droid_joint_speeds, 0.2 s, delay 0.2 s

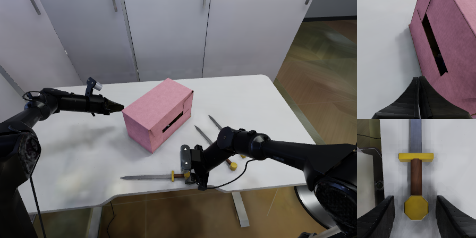R joints 26 95 -48 42 41 -92, 242 -61 21, 2 47 -88, 100 -5 0, 41. L joints 9 123 -93 -67 66 84, 494 180 105, 34 -77 -55, -78 -55 29, 0. Camera -15 -10 607, 65 -5 -76, -7 -100 0

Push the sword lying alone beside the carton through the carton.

[0.00, -0.04, -0.01, -0.04, 0.04, 0.05, 1.00, 0.00, 0.00, 0.00, 0.00, 0.00, 0.00, 1.00]
